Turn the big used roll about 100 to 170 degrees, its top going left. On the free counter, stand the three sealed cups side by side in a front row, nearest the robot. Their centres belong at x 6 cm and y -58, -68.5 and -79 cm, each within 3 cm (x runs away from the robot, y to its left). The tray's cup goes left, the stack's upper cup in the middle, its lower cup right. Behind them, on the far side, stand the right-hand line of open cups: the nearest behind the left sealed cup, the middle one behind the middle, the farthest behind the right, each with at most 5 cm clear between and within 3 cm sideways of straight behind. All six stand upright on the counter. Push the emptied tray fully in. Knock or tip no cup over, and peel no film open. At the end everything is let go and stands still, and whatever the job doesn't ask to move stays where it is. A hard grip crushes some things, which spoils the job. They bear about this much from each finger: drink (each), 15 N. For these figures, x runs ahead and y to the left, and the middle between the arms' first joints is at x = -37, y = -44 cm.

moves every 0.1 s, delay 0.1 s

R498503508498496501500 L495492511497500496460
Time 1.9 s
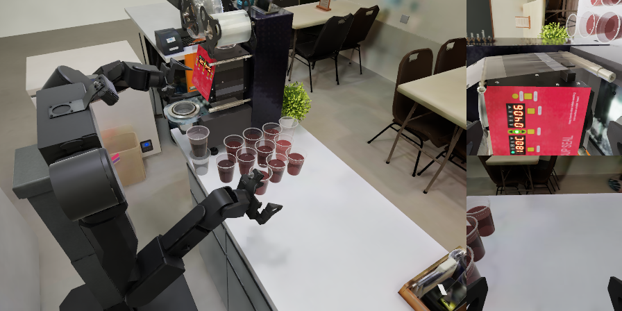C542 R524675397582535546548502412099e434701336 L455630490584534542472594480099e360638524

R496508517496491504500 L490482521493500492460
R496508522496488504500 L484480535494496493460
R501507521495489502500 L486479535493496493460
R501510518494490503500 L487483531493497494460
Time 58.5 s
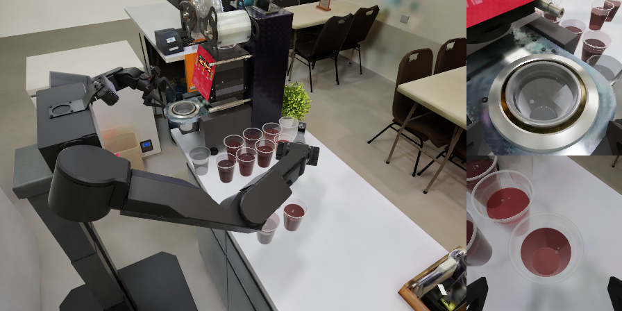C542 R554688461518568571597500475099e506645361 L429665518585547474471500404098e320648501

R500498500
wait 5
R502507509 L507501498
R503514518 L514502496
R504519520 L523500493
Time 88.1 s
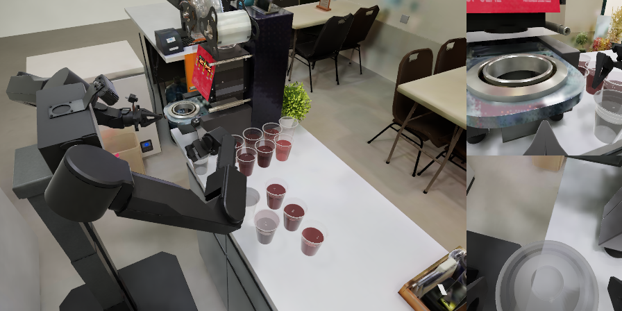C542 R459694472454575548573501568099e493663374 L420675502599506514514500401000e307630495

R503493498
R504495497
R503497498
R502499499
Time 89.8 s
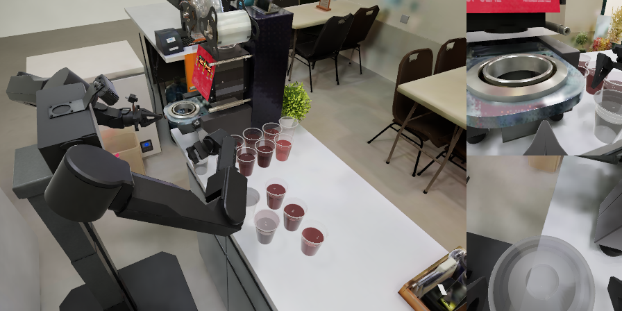C542 R461696472456574551573498568099e493663373 L420675502599506514514500401000e307630495

R495507501
R495507501
R495506501
R496503502
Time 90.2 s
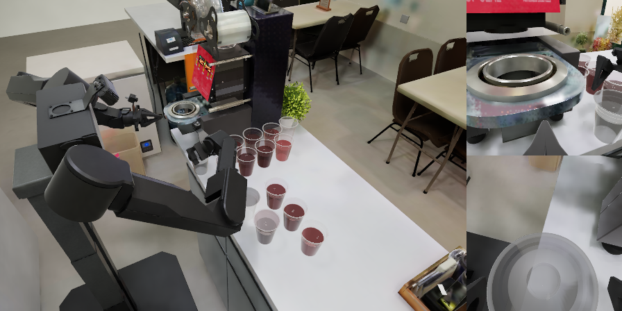C542 R460698472456574550574499567099e493663373 L420675502599506514514500401000e307630495

R497500502
R498500501
hold
hold
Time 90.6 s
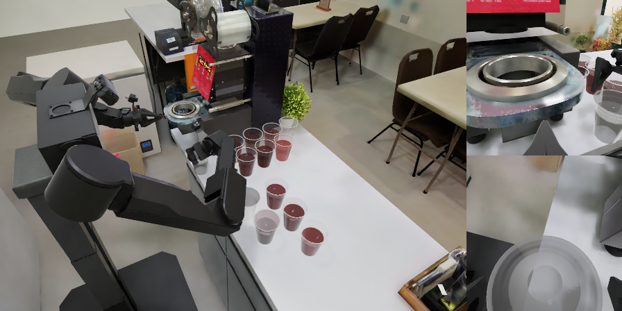C542 R460698472455574550574499568099e492664374 L420675502599506514514500401000e307630495

R499500501500500500495
R499500500500500500495
R499500500500500500495
R500500500500500500495
R500500500500500500495
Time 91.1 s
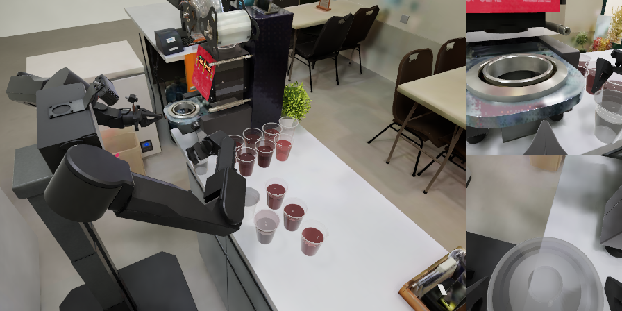C542 R459698472455574550573499568091e492664374 L420675502599506514514500401000e307630495

R501500500500500500495
R500500500500500500495
R501500500500500500495
hold
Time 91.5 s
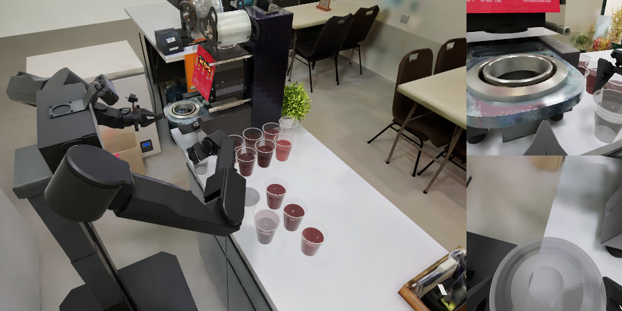C542 R459698472455574549573499568087e492664374 L420675502599506514514500401000e307630495

hold
R501495500500500500508
R501490500
R501479500
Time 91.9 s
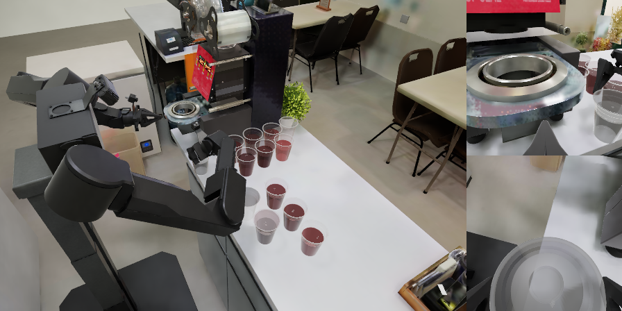C542 R459698472455575549574500568086e493664374 L420675502599506514514500401000e307630495

R501470501
R500453502503499499500
R502439503504498498500
R504432504506498497500
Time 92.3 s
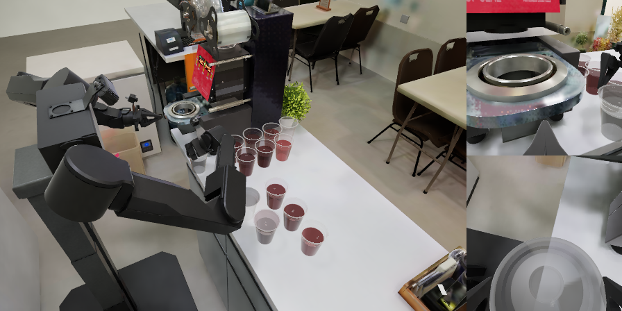C542 R458688471453576545573505568086e494660375 L420675502599506514514500401000e307630495

R505433504506499497500
R502442502505499498500
R501449501505499498500
R500465501505498498500
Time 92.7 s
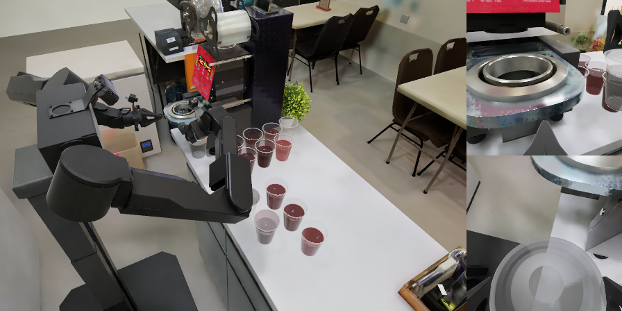C542 R459671472455576546574503567086e498653377 L420675502599506514514500401000e307630495

R500478501505498498500e507486501
R500485501503499499500e505490500
R502487499
R501488499
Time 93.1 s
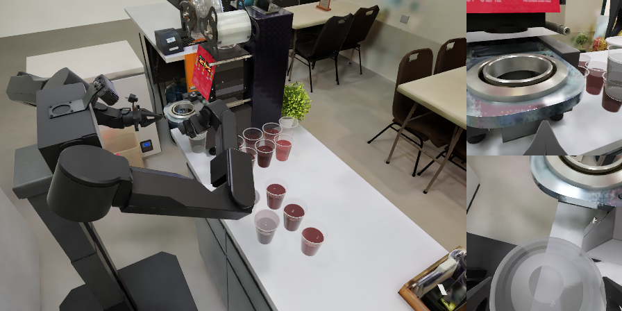C542 R459668472455575548574502567086e499651377 L420675502599506514514500401000e307630495

R501488499
R501491499
R502495499
R502498499
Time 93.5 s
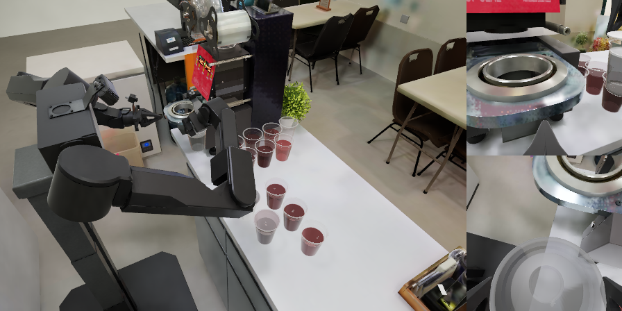C542 R459665472455575548573500568086e500649377 L420675502599506514514500401000e307630495

R502499499
R502500499
hold
hold
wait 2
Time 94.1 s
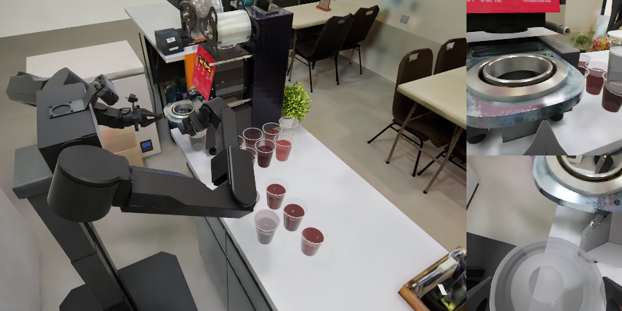C542 R459665472455575549573500568086e501649375 L420675502599506514514500401000e307631495

hold
R509500488500503500500 L503500502500500500508
R517500476500506500500 L506500503
R516501478500505500500 L506499503
R514501478501505502500e508498471 L506498504
R510502475501505503500e507498468 L506499504
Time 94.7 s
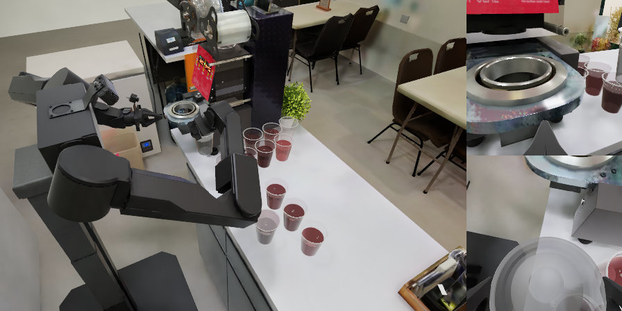C542 R466663465459574553578499562086e504648366 L422675502599506513514500401000e308631496

R518506465499506499500 L507499504
R512505479498505500500 L505499503
R508502481500504501500 L505499504
R509501477501504502500 L506499504
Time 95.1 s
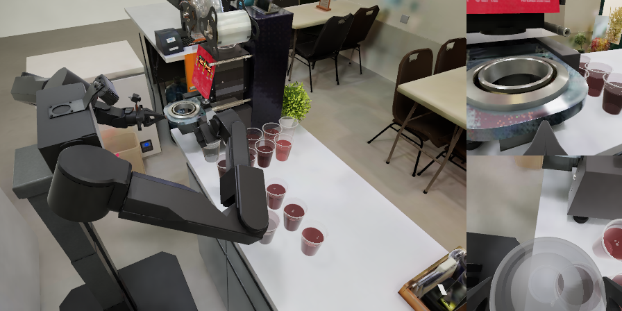C542 R472664456464576555582498557086e506646353 L423675503599506513513500401000e309632497

R518504467500507502500 L507498504
R514506479499506502500 L505499503
R509504480500505502500e499498475 L506499504
R510502477501505502500e498498470 L508499506
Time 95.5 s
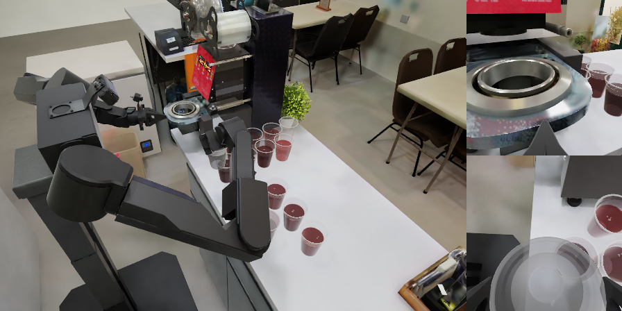C542 R479663447468574559587499549086e506646342 L425675503599506513513500401000e311633498

R519506465499507500500 L510498507
R514506478499505501500 L507498506
R508504481500504502500 L507499506
R511503478500506502500 L509499506
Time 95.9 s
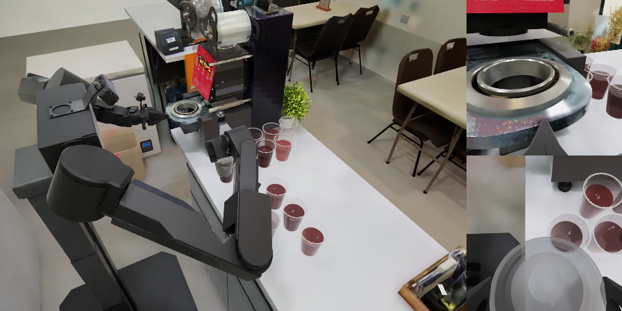C542 R485663437473575560590498543086e505643330 L427675505599506513513499401000e312634500

R520505467499508502500 L511498508
R514506478499506501500 L507498506
R512504481500505501500 L507498506
R510503477501504502500 L509498507
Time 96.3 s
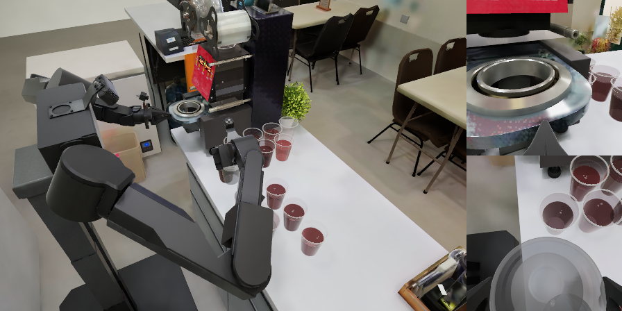C542 R492663428477575563593498536086e503641320 L430675506599506513513499401000e314636501

R521506466499508501500 L511498507
R516507477499507501500 L507499506
R512505481500505501500 L507498506
R512504478500505502500 L509499507
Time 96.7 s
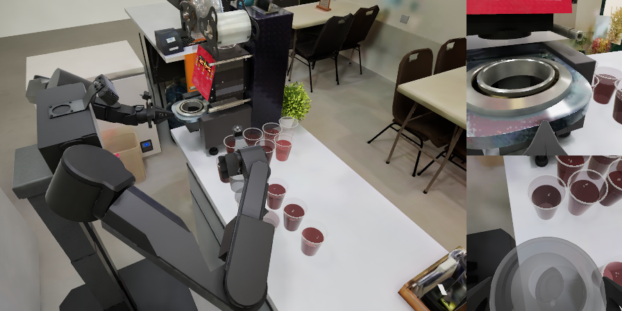C542 R498663419482574564596498529086e499639310 L433675507599506513513499401000e316637502

R521505466499508502500 L511498508e506509502
R516506477499506501500 L507498506
R515506479499507501500e488502483 L506498506
R517506477500507502500e487502481 L509498506
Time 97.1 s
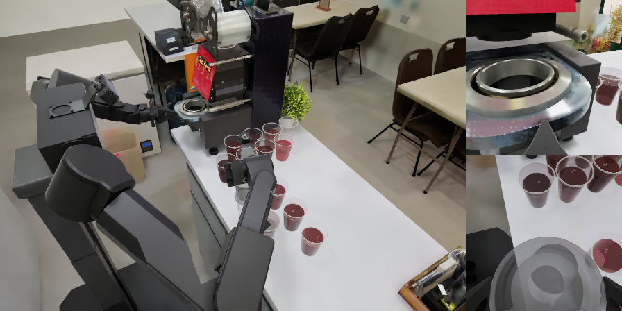C542 R504663409487574566598498522086e495636301 L436675509599507512512500401000e318639503

R524508466499509502500 L511498507
R520507476498508502500 L507498505
R520507477499508502500 L507498506
R519506475500507502500 L509498506
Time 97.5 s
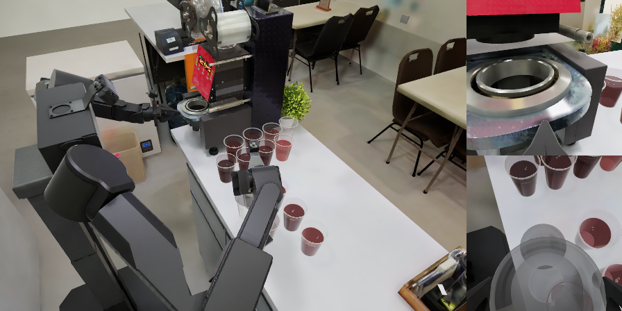C542 R510662401491574567599498515086e491633294 L438675510599507512512501401000e320640504

R527508464498510502500 L510498508
R522507474498508502500 L507498506
R520507477499508502500 L507498506
R520507474500508502500 L509498506
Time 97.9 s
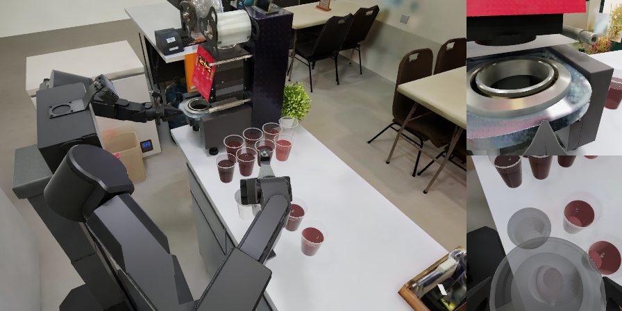C542 R516663392497574568600498507086e487629288 L441675512599507512512501401000e322642505

R527508462498510502500 L510498507
R522508472498508501500 L507498506
R520508476499508501500 L506498505
R520509473500508502500 L506498505
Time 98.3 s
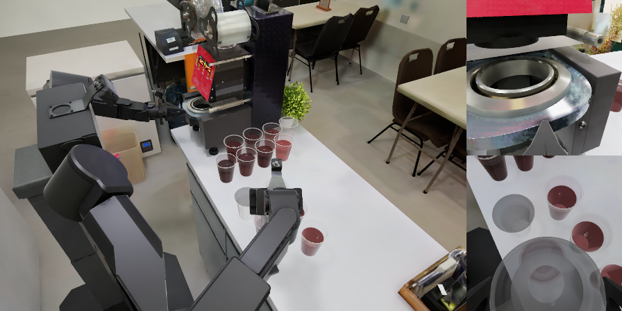C542 R523663383502573568600499499086e483626283 L444675513599507512512501401000e324643506

R527510462498510502500 L507498506
R523508470497509501500 L505498505
R517519479498507501500 L504497504
R513532482499505501500e495511498 L504498504
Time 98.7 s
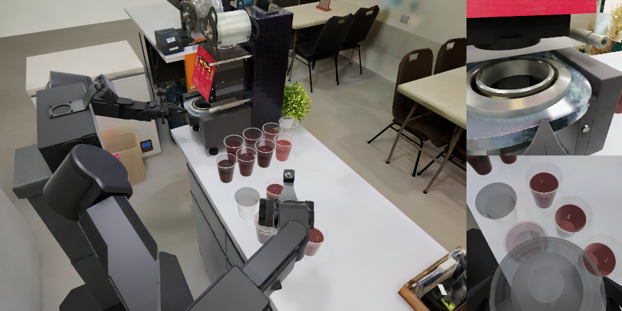C542 R529664374507573568600498491086e480624280 L445675514599507512512501401000e325644506

R514540477498506503500e495513498 L505498504
R511541485499505503500 L505498505
R506541495499503502500 L505498505
R501545501500502503500 L505498505
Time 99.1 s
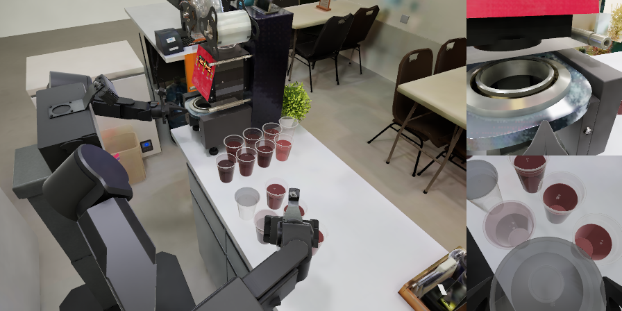C542 R534677367511575566599497487087e479627280 L446675514599507512512501401000e326645507

R499534502500501503500 L504498504
R499531499500501504500 L504498504
R500531498 L504498504
R499535498499502503500 L504498504
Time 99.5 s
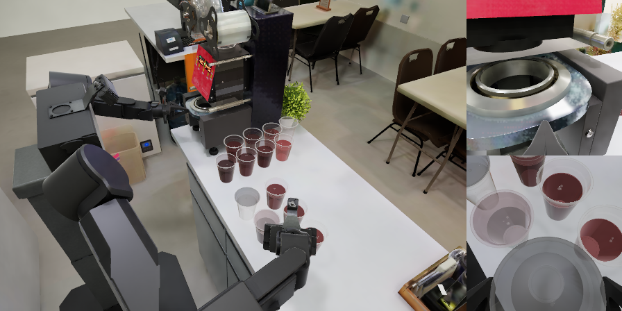C542 R534685368511574567599497487087e480631282 L447675515599507512512501401000e326645507

R496533499499501503500 L504498504
R497527500499501503500 L504498504
R498524499499501503500 L504498504
R497522499499501503500 L504498504
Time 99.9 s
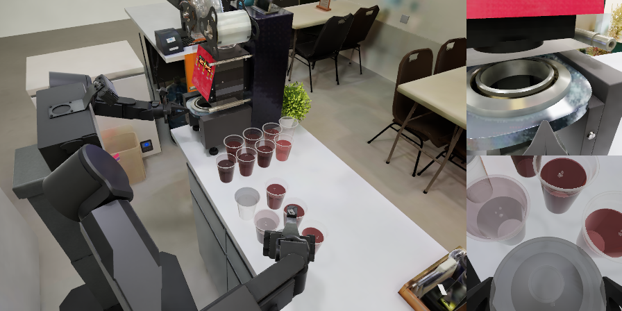C542 R534691368511574567599497487087e480634283 L447675515599507512512501401000e327646507

R497522499499501503500 L503498504
R496522500499501503500 L503498504
R497522500499501503500 L504498504
R496522499499500503500 L504498504
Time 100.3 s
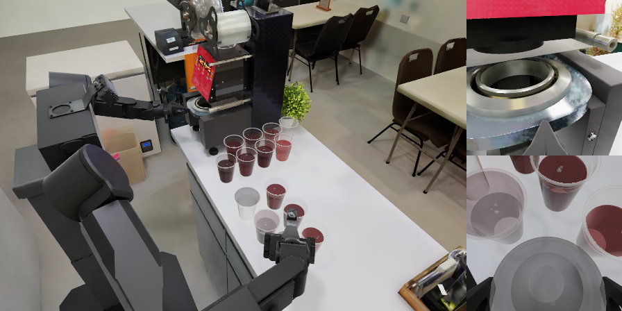C542 R534694368511574567599497487087e480635283 L448675515599507512512501401000e327646507

R497519499499501503500 L504498504
R496516499499501503500 L504497504
R495515499 L504498504
R496514499 L504498504
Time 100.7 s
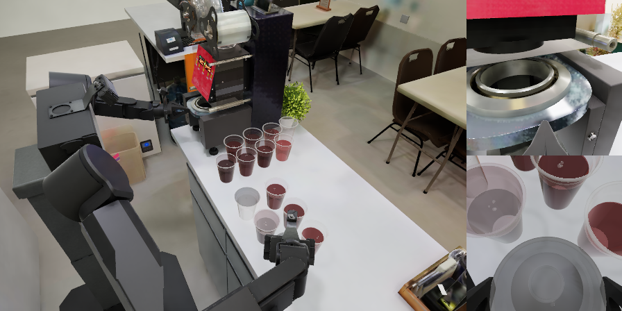C542 R535695368511574567599497487087e480636284 L448675515599507512512501401000e327646507

R496515499 L504498504
R496515499 L504498504
R496510500 L504497504
R499504500 L504497504
R499504500 L504498504
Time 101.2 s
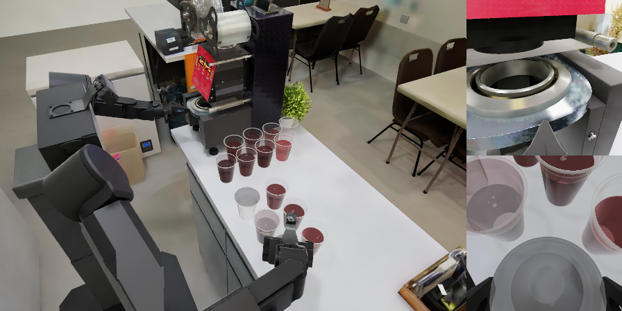C542 R534698368510574567599499486087e480637284 L448675515599507512512501401000e327646507

R499504500 L504498504
R499503500 L504498504
R499503499 L504498504
R499503499 L504498504
R499503499 L504498504
R499503499 L504497504
R499503499 L504498504
R499503499 L504498504
R499503499 L504498504
R499503499 L504498504
R499502499500500500514 L504497504
R499502499500500500513 L504497504
R499483500500500500508 L498496503
R503461500 L492495501
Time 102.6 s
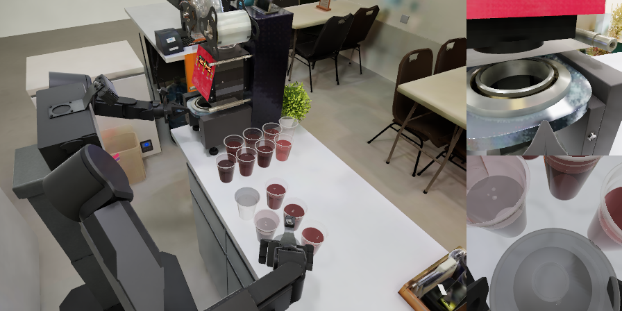C542 R532701367507576565599503485098e480637284 L448675515599507512512501401000e326646507

R504460500502499497500 L491496500
R506455493505499494500 L487498494
R503456489508499495500 L486493491
R502458485506500495500 L486494491
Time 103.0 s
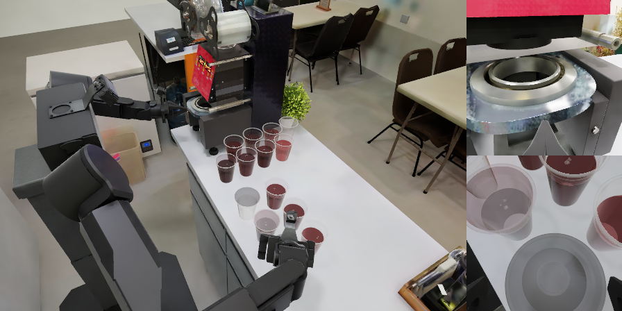C542 R532690366508572569599503486099e479633281 L443675516599507514514500401000e324643506

R501468485504500496500 L490494491
R497479493503499497500 L495495493
R498482493504500497500 L496494493
R497480492505499497500 L495494494
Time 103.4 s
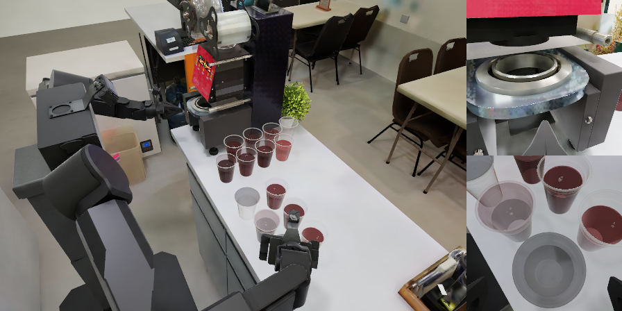C542 R532684363510567574599502485099e476627278 L440674515599507514514501401000e321640505

R499481487503499497500 L494496493
R500481490503500497500 L496496493
R501484491502500497500 L497495493
R499485491502499497500 L497495493
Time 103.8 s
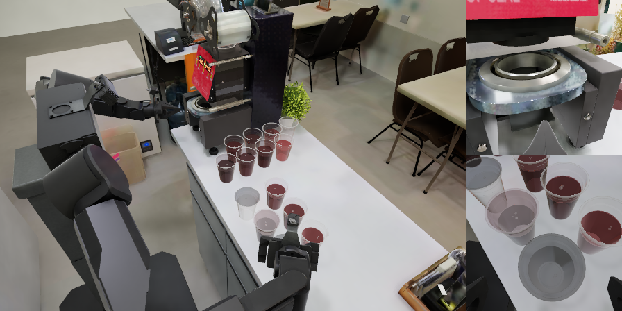C542 R531681360510564577599502486099e474624276 L438674515599507514514501401000e319638505

R501483492503500497500 L496495494
R501485490502500497500 L496496494
R502487492 L498496494
R503488495 L500496494
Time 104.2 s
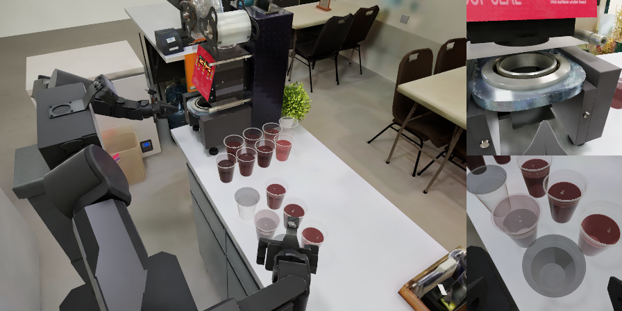C542 R530679358509560579599502486099e473622275 L436674515599507515515501401000e319637504

R503488496 L501496494
R503488497 L501496495
R503488496 L500497496
R503488496 L500499498
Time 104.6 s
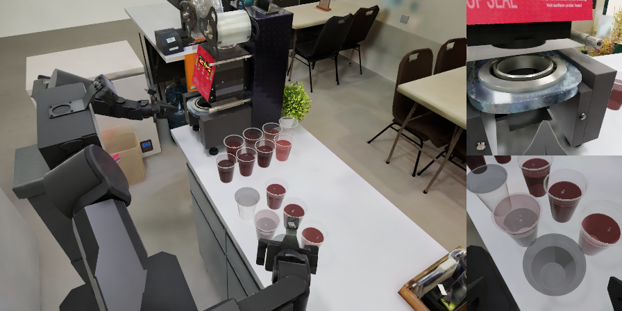C542 R530679358510560579599502486099e473622275 L436673514599506514514500401000e318637504

R502491497
R500495501
R499497502
R499497502
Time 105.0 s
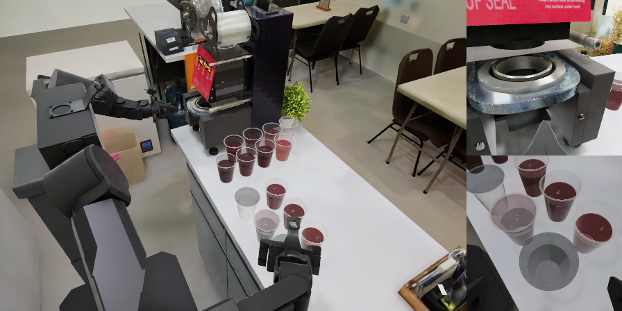C542 R531677357511561579599501486099e473620274 L436672513599506514514500401000e318637504

R500497501
R500498501
hold
hold
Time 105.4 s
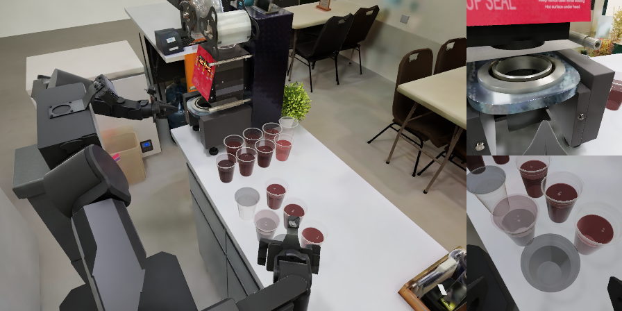C542 R530677357511560579599500486099e473620274 L436672513599506514514500401000e318637504

hold
hold
hold
hold
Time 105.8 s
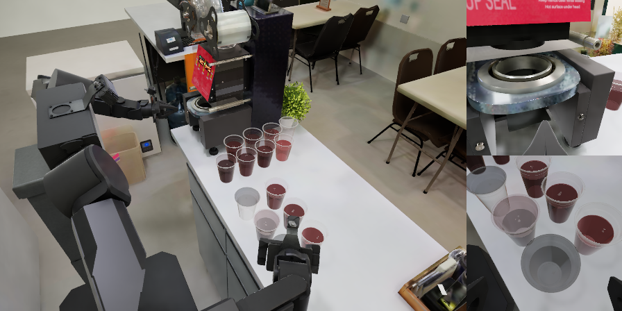C542 R530677357511560579599500486099e473620274 L436672513599506514514500401000e318637504

hold
hold
hold
hold
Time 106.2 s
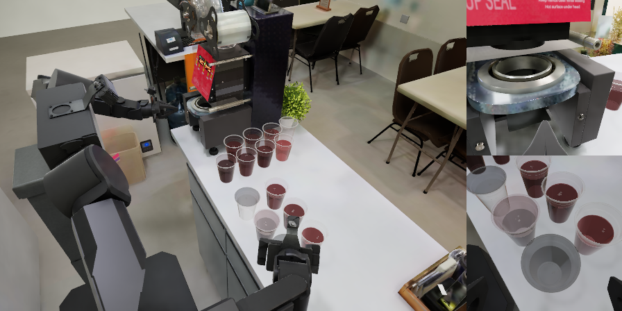C542 R530677357511560579599500486099e473620274 L436672513599506514514500401000e318637504

hold
hold
hold
hold
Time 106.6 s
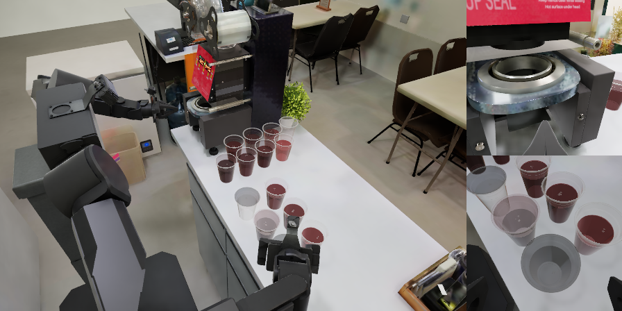C542 R530677357511560579599500486099e473620274 L436672513599506514514500401000e318637504

done
